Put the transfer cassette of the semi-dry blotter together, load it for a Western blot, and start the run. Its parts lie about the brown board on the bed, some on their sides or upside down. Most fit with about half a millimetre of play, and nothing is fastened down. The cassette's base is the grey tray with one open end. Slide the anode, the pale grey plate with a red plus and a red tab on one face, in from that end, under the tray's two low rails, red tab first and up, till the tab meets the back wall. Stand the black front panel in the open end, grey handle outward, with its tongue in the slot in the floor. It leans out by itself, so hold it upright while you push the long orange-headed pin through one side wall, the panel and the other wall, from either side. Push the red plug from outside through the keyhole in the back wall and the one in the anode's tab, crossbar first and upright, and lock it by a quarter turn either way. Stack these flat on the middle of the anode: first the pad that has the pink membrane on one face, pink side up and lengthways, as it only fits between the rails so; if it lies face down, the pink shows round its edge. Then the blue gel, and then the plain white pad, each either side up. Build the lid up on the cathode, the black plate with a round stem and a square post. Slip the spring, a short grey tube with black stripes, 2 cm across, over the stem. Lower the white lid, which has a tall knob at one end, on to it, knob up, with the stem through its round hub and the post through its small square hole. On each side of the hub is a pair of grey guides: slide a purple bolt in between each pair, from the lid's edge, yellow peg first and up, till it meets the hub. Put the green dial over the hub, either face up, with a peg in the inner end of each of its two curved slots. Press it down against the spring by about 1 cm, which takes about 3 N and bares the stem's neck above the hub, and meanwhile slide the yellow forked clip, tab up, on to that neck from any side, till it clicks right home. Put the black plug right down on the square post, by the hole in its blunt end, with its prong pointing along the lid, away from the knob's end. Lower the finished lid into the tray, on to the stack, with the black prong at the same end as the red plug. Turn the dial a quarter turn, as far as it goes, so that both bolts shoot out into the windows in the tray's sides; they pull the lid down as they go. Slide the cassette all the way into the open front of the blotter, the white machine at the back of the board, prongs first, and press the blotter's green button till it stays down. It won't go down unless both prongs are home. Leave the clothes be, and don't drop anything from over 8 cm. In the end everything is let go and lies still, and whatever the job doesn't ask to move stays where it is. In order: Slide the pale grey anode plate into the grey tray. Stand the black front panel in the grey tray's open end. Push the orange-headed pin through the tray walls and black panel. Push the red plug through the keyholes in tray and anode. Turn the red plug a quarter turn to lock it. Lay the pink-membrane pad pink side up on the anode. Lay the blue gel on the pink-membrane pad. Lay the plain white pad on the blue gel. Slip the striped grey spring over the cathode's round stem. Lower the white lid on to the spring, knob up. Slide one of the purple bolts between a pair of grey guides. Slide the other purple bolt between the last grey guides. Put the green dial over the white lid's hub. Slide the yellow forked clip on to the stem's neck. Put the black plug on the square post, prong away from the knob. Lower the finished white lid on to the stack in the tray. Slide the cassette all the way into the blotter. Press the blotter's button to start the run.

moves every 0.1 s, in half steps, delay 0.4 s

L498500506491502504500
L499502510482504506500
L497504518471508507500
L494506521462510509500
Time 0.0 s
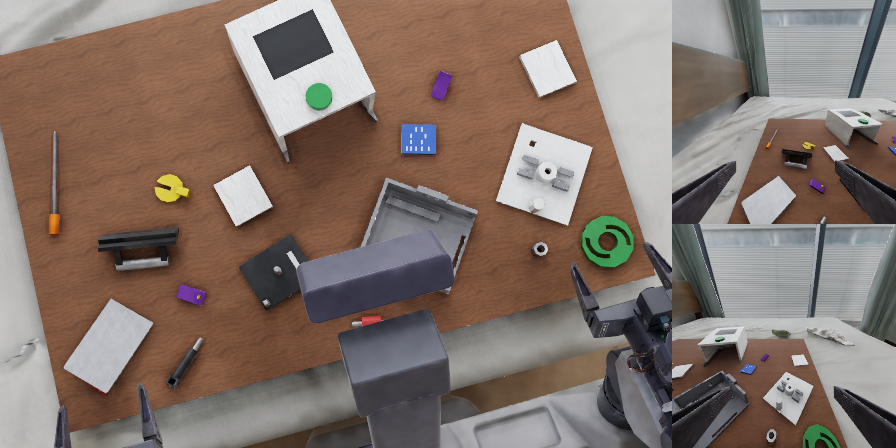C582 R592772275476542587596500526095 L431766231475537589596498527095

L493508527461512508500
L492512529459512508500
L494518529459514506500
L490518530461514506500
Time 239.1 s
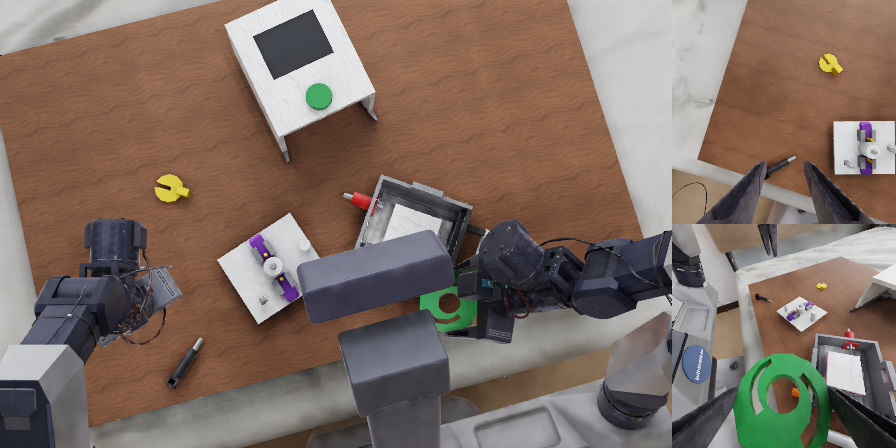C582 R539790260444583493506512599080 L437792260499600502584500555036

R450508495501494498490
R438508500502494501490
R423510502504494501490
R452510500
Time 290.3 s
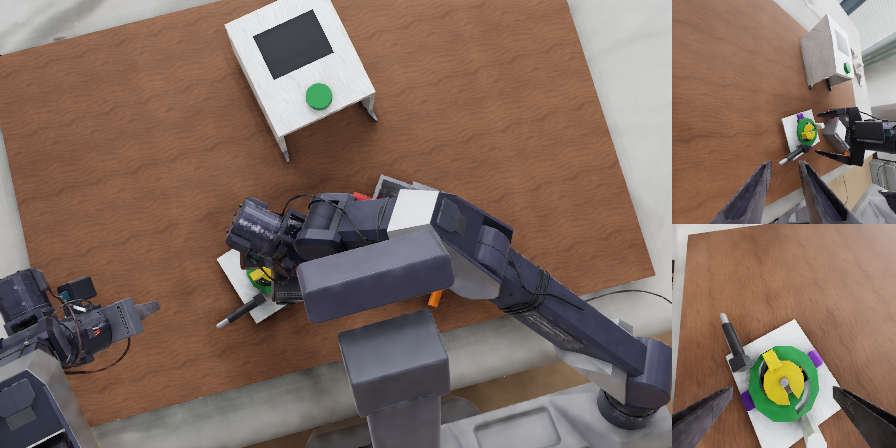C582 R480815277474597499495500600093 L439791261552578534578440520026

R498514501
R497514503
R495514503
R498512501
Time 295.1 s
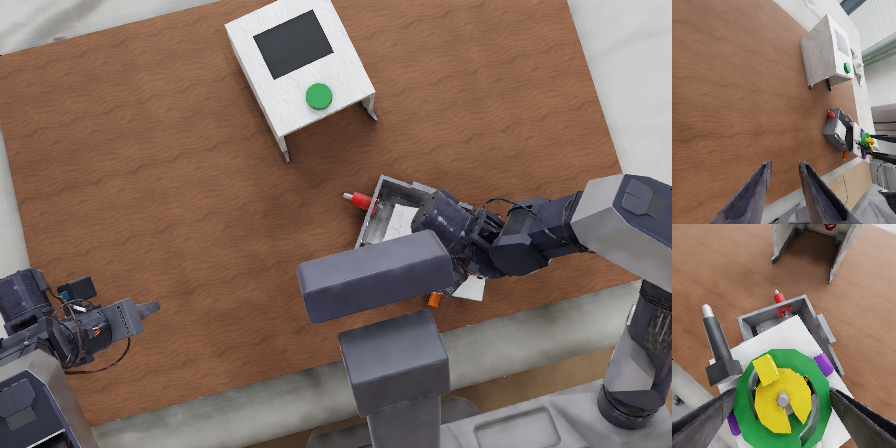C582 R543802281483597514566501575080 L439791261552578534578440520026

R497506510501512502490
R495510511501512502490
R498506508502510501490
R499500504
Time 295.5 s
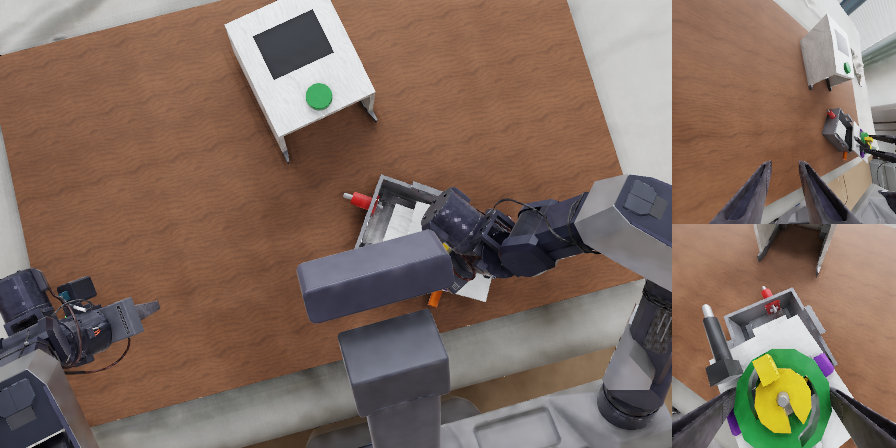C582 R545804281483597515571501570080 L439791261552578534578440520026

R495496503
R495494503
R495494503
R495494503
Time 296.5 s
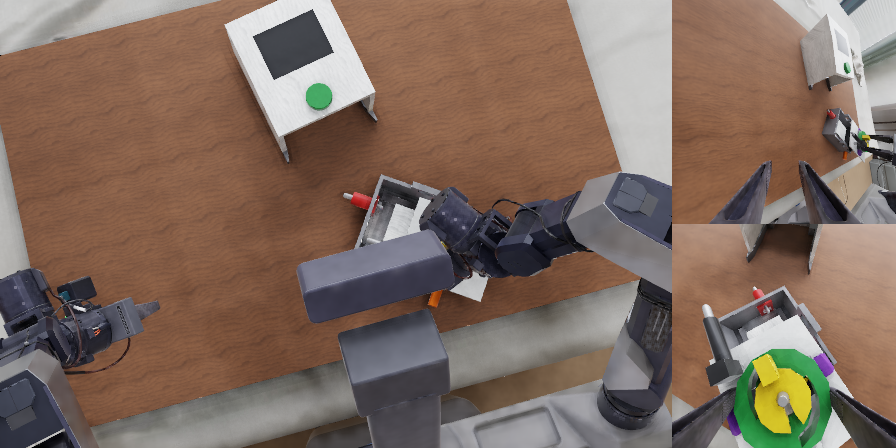C582 R545806282484597517576501565080 L439791261552578534578440520026

R464496519
R449498528499498502490
R450500526
R467502516
R474510512
R475514514498498501490
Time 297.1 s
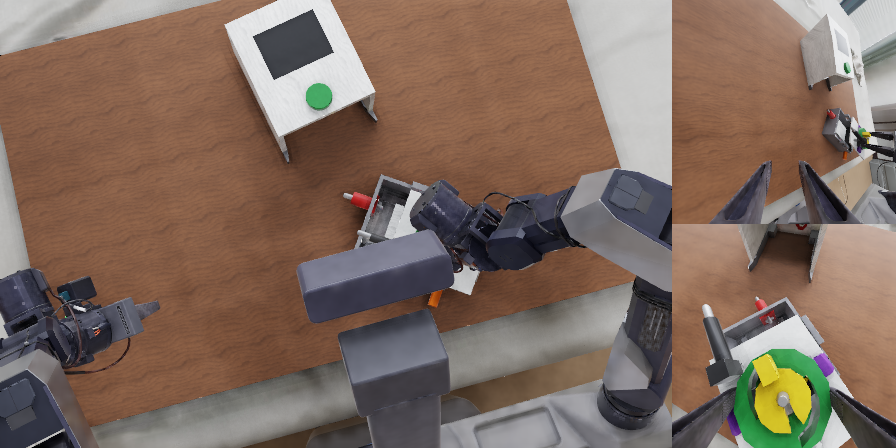C582 R540804285483597518577502564080 L439791261552578534578440520026

R482512512
R495508505
R502504501
hold
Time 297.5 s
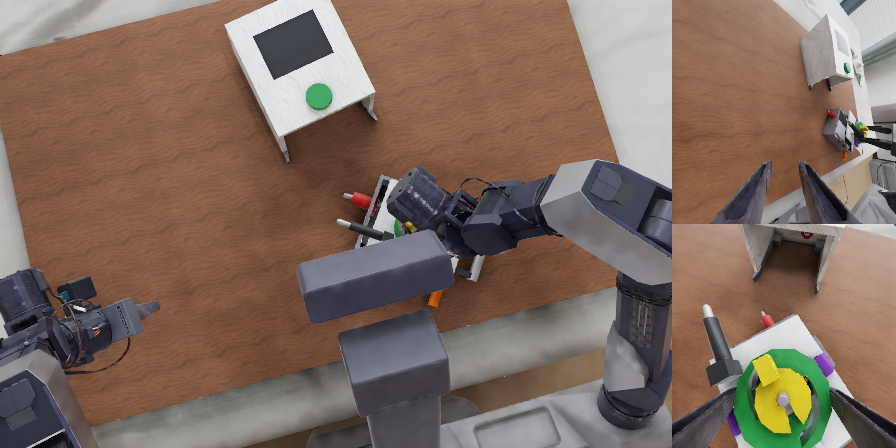C582 R533804289482597517576502565080 L439791261552578534578440520026

hold
R502508501
R502514501496498499490
R502518499
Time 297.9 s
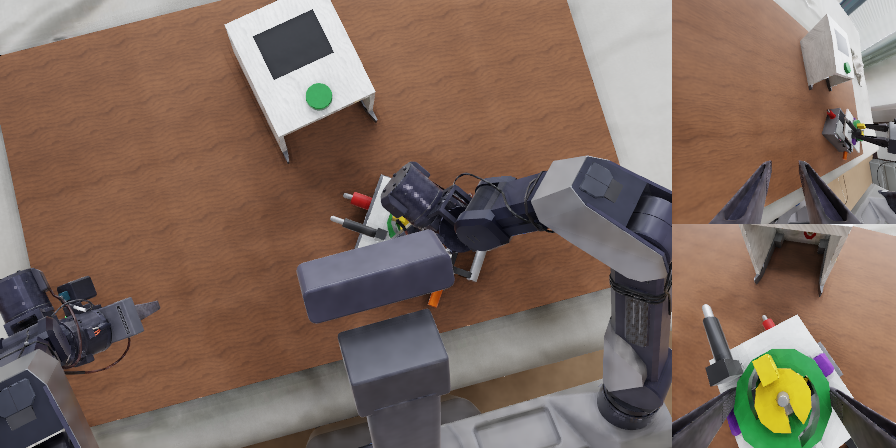C582 R532805290482597517576503565080 L439791261552578534578440520026

R502518499496500499490
R502510501
R503504503
R505500505
R504498507
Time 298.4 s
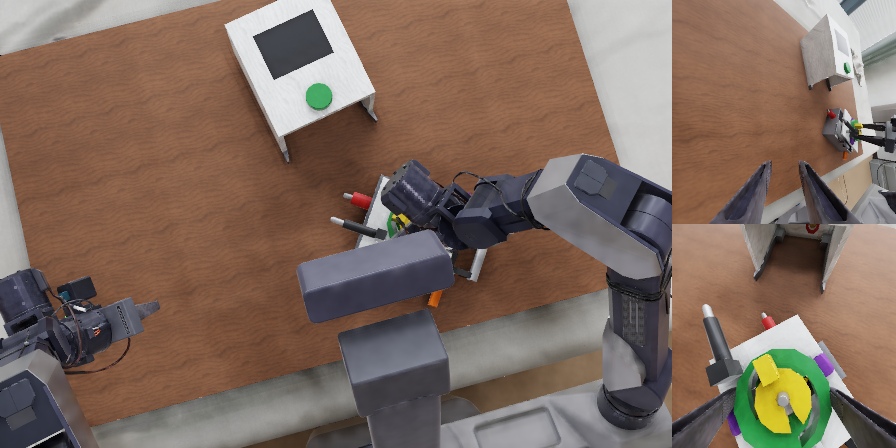C582 R532807291481597515576504565080 L439791261552578534578440520026

R503500503
R502504501504502499490
R502504501
R502504501505500497490
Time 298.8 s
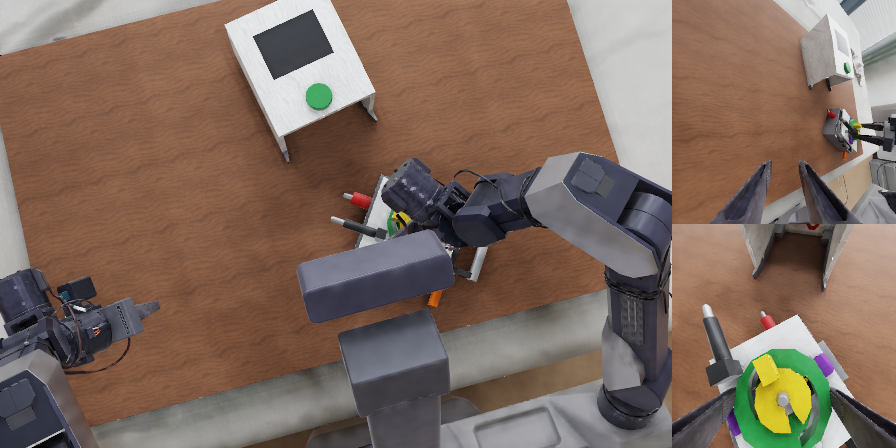C582 R532808291481597514575505566080 L439791261552578534578440520026

R502504501
R502504501505500497490
R502504501505502497490
R502504501505502497490
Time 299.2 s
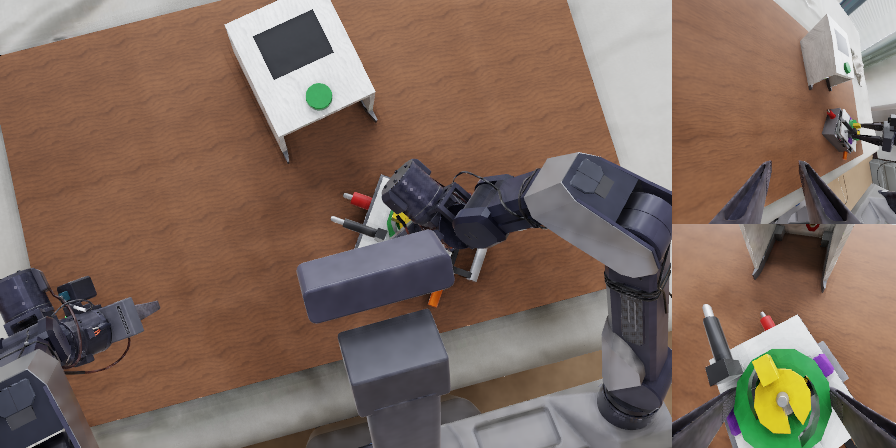C582 R532809291481597515575504566080 L439791261552578534578440520026

R502510501
R502514501
R504512501
R504508499
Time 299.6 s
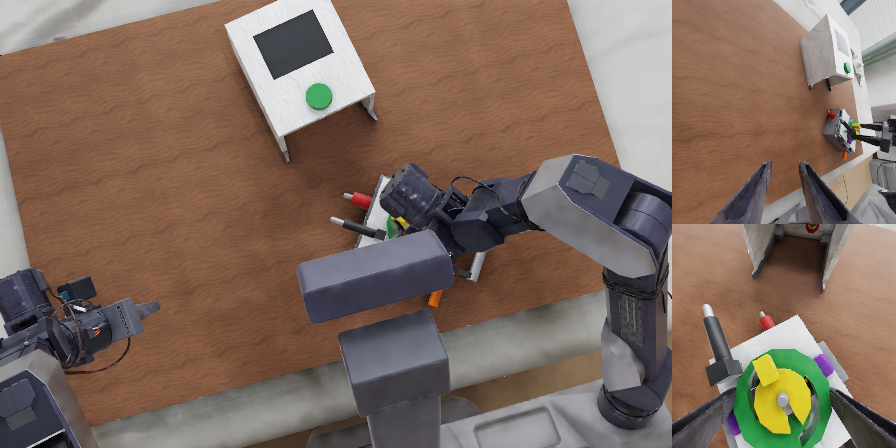C582 R532809291483597518575501566080 L439791261552578534578440520026

R504504499
R504502499
hold
hold
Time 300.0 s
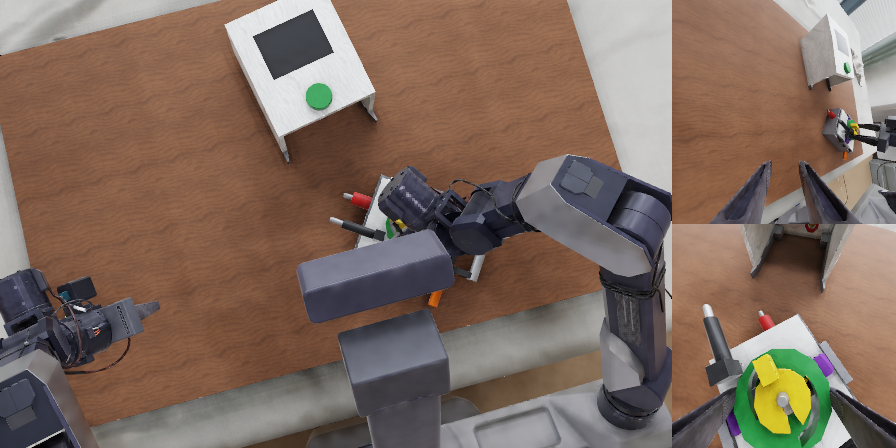C582 R531811291483597519576501565080 L439791261552578534578440520026

hold
hold
hold
R501498502
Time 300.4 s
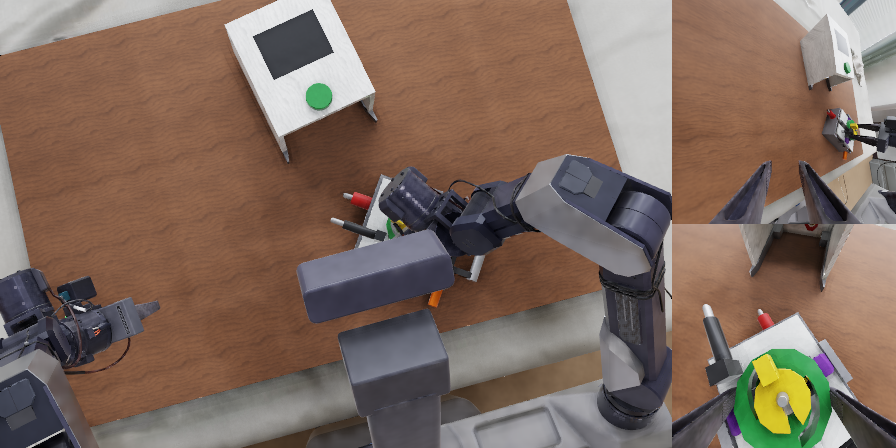C582 R532811291483597519576501565080 L439791261552578534578440520026

R503496503502500501490
R503496503
R501496502
R501498504
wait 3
R499502502
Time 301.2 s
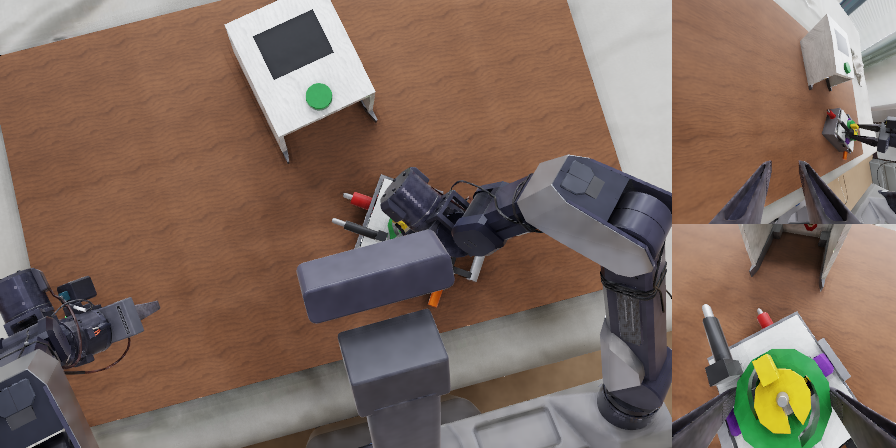C582 R532811291483597519576500565080 L439791261552578534578440520026

R500506500
R500510500
R500512500
R500512500
R501512498
R501510498
R501506498
R501504498
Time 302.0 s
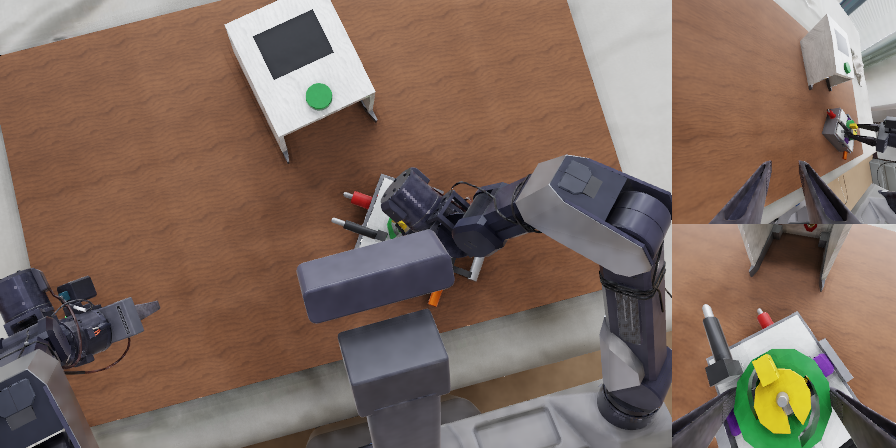C582 R532812291482596520576500565080 L439791261552578534578440520026

R501504498
R501504498
R501504498
R501504498
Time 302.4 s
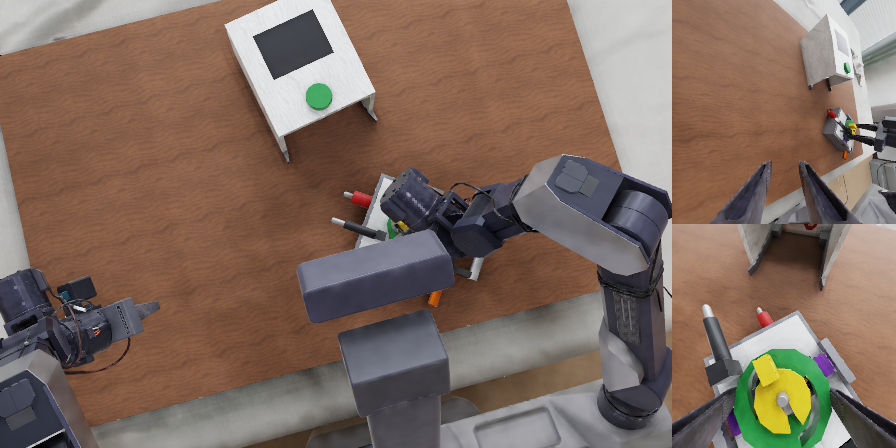C582 R532812291483596520576500565080 L439791261552578534578440520026

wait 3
R501504498
R501506498
R501506498500490500490
R501504498500482500490
R500502500500474500490
R500500500499470502490
R500498500499468502490
R500498500500468500490
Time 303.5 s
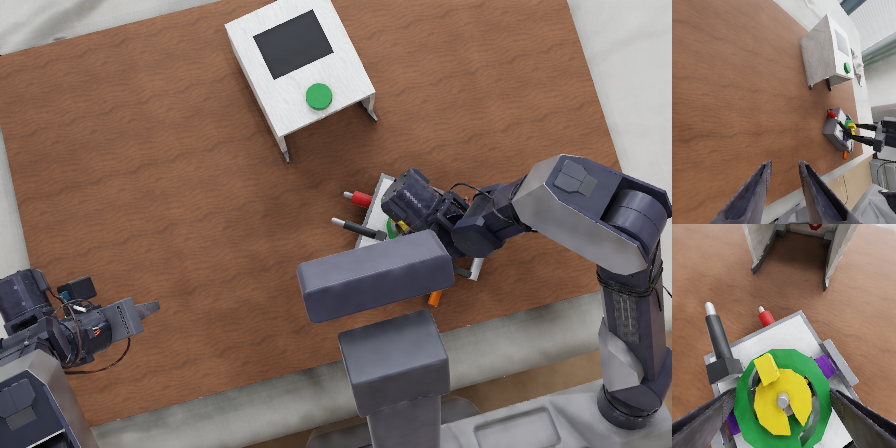C582 R532813291481596519571500570080 L439791261552578534578440520026

R500500500500468500490
R500500500500468500490
R500500500498468499490
R501502498498468499490
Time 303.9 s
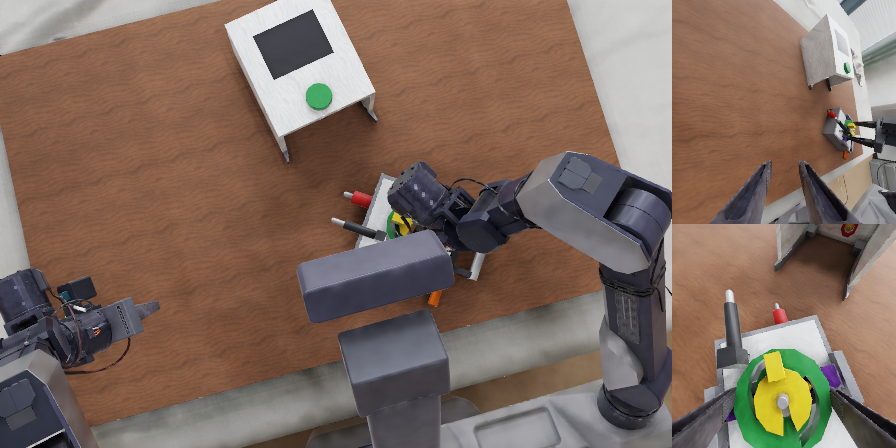C582 R532813291477596515555500583080 L439791261552578534578440520026

R501502498500468500490
R500500500500468500490
R500500500498468499490
R500502500498468499490
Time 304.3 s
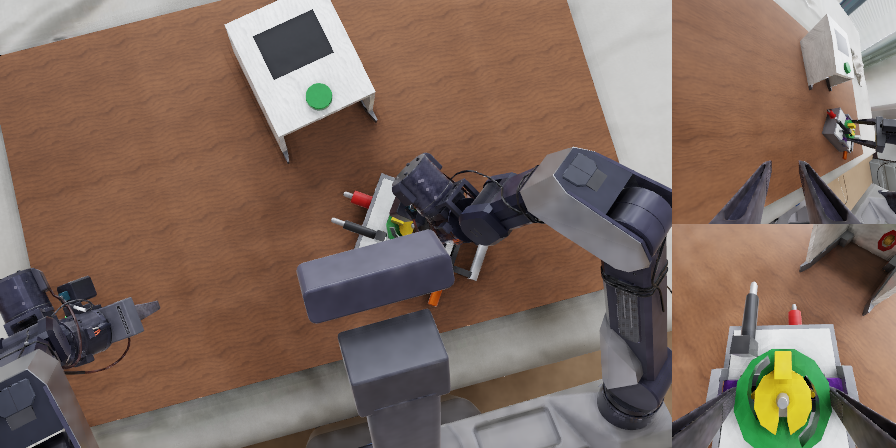C582 R532813291474596509533500594080 L439791261552578534578440520026

R500502500498466499490
R500502500500466500490
R500502500500468500490
R500502500498468499490
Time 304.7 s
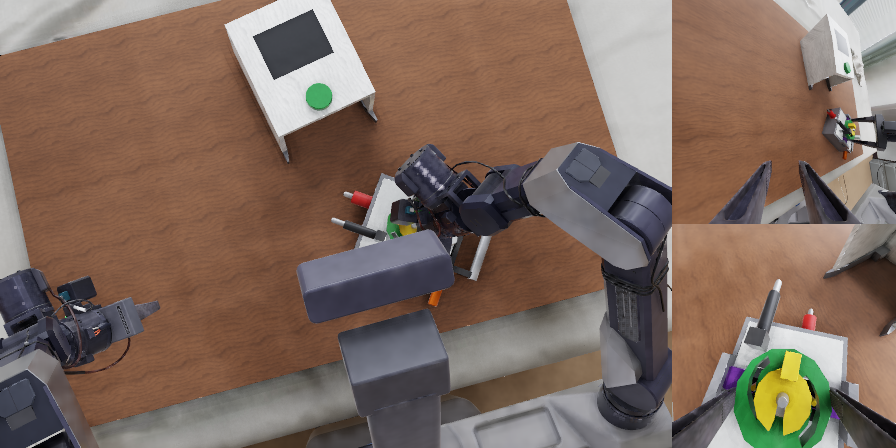C582 R532813291473596503509500600080 L439791261552578534578440520026

R500502500499468498490
R500502500501468498490
R500502500500468500490
R500502500498468499490
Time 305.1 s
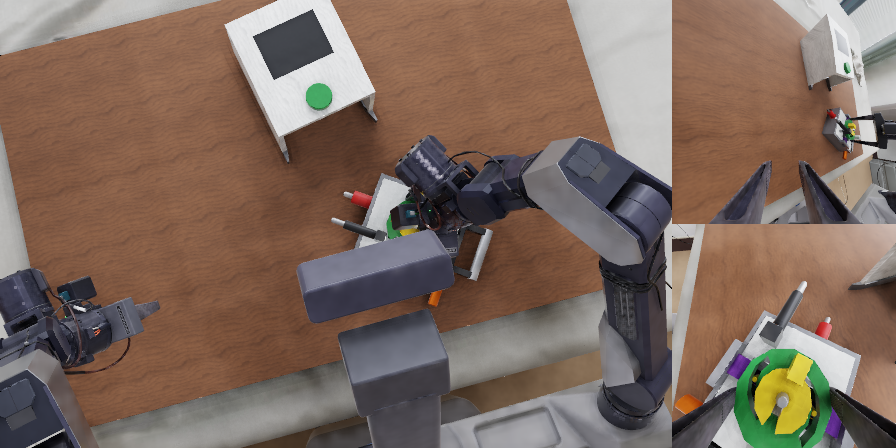C582 R532813291473596495481500598080 L439791261552578534578440520026

R500500500498468499490
R500500500500466500490
R500502500500468500490
R500502500498470499490
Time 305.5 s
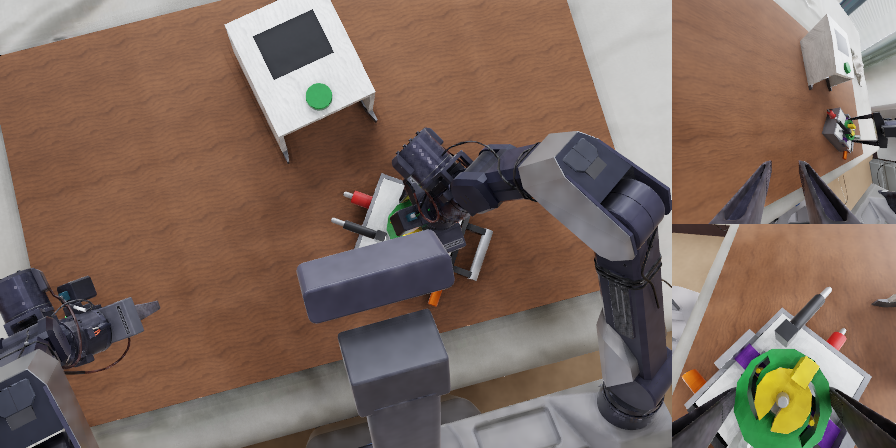C582 R532813291475596489458500591080 L439791261552578534578440520026

R500500500499476498490
R500500500499480498490
R500500500500488500490
hold
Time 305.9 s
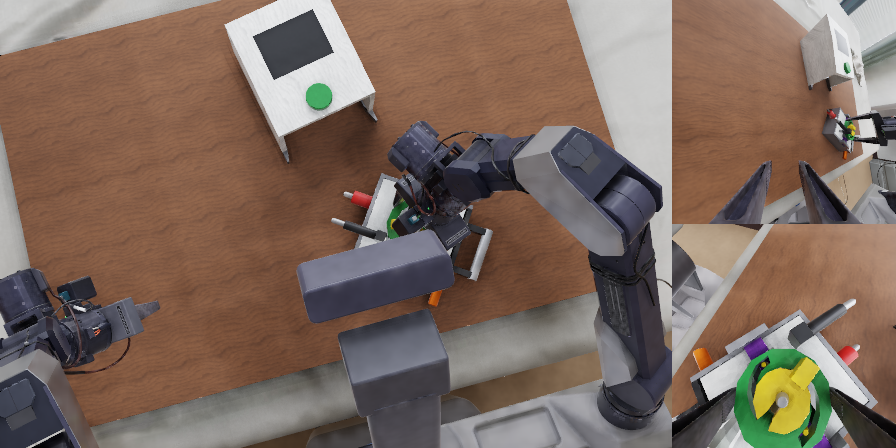C582 R532813291477596484440499580080 L439791261552578534578440520026

hold
hold
R501502498500498500515
R501502498500500500515
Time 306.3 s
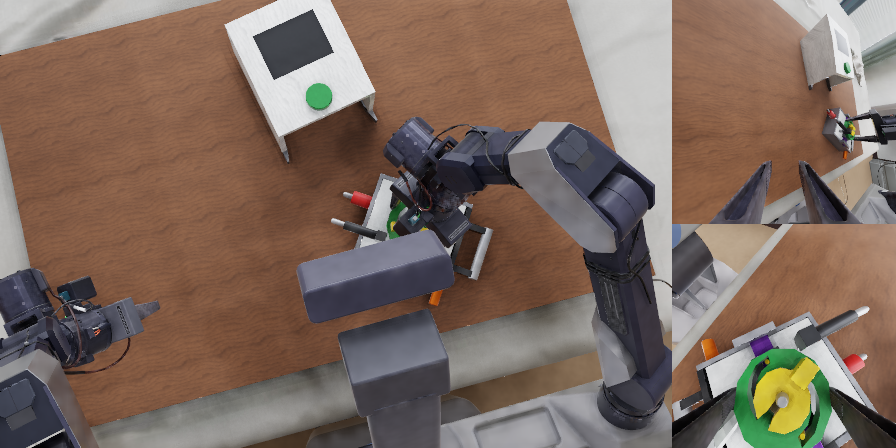C582 R532813291480596481431500573080 L439791261552578534578440520026

R501502498500500500513
R502500494
R503478497
R502456499
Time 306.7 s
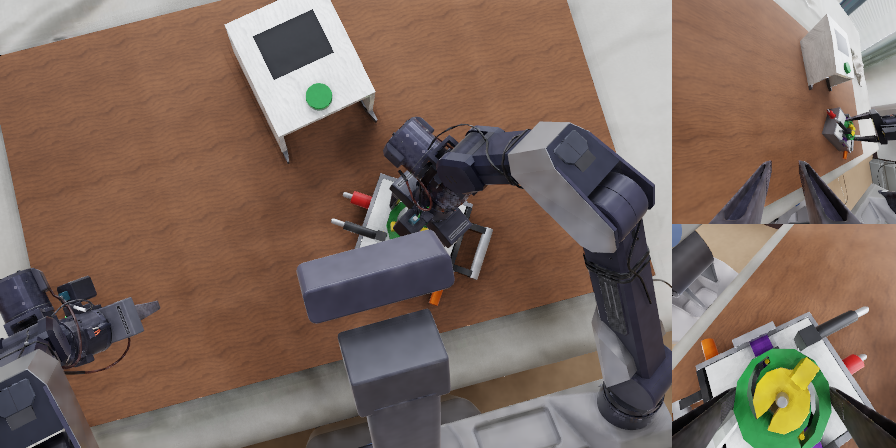C582 R532813291480596482431499572086 L439791261552578534578440520026

R499450504502510501500
R499454502501518502500
R511466497502526501500
R522472496502534501500
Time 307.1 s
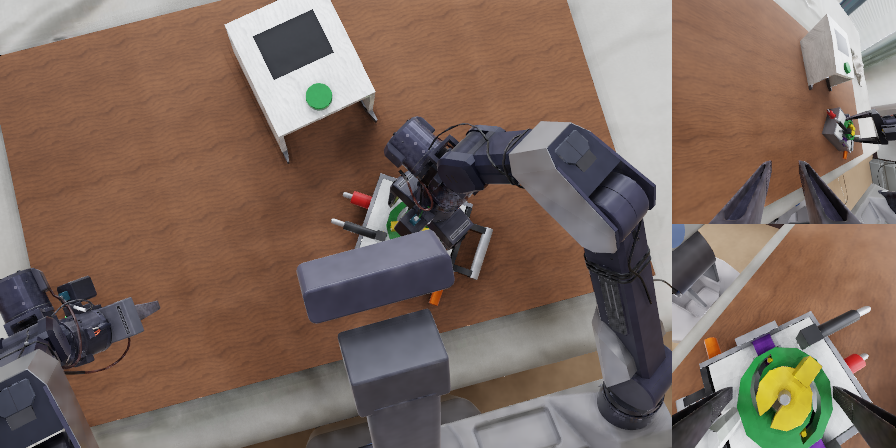C582 R533812291481596481431501572093 L439791261552578534578440520026

R534482488500538500500
R541486486501540502500
R550492482502540501500
R555496480502538501500
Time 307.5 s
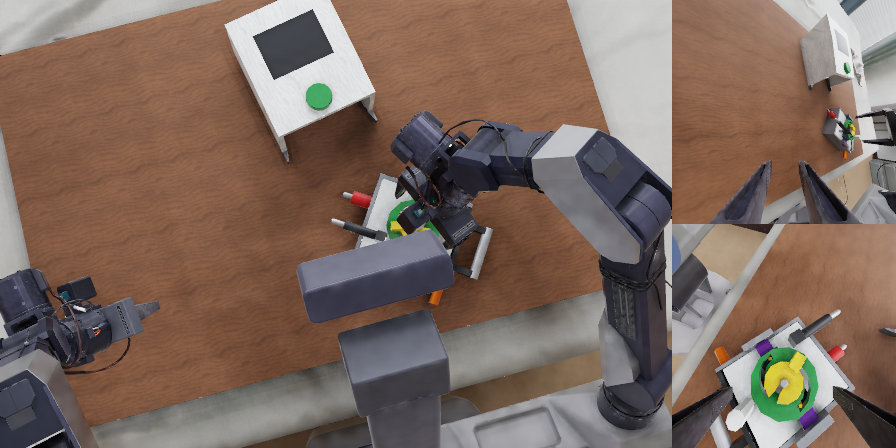C582 R535804291478596485445500584093 L439791261552578534578440520026

R558502478500538500500
R558508478500540500500
R555514480500540500500
R551516481500536500500
